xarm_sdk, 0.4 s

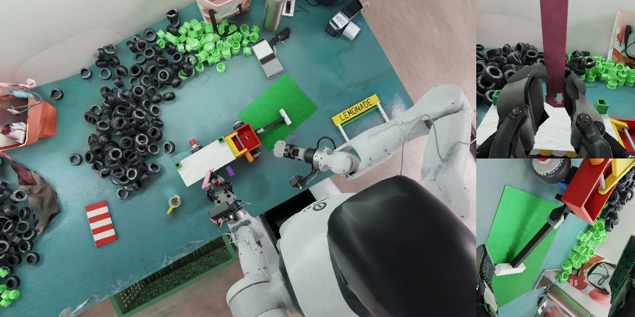R 292 -51 111, 56 56 -62, 36 51 78, 110. L 328 222 222, 97 6 22, 4 -99 10, 15. Camera 296 130 1265, 4 -2 -100, -48 -88 0
right.set_servo_cartesian([292.0, -51.0, 111.1, 128.4, 5.0, 138.9])
right.set_gripper_position(777)
left.set_servo_cartesian([327.7, 221.6, 222.2, 25.2, -75.8, 157.7])
left.set_gripper_position(106)

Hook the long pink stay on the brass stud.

right.set_servo_cartesian([292.1, -51.0, 111.3, 128.4, 5.0, 138.9])
right.set_gripper_position(776)
left.set_servo_cartesian([309.4, 221.9, 159.6, 25.1, -83.8, 157.5])
left.set_gripper_position(0)
